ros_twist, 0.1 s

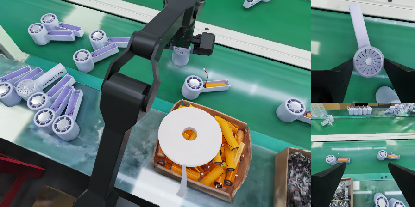R 353 -311 279, 75 0 -66, -1 -100 -2, 86. L 547 300 65, 35 5 -93, 16 -99 1, 53. Camera 58 190 614, 43 18 -88, 38 -92 0

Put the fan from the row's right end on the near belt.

right_twist: {linear: {x: 0.000, y: 0.000, z: 0.000}, angular: {x: 0.00, y: 0.00, z: 0.00}}
right_gripper: {position: 0.086}
left_twist: {linear: {x: 0.001, y: -0.001, z: -0.061}, angular: {x: 0.00, y: 0.00, z: 0.00}}
left_gripper: {position: 0.043}
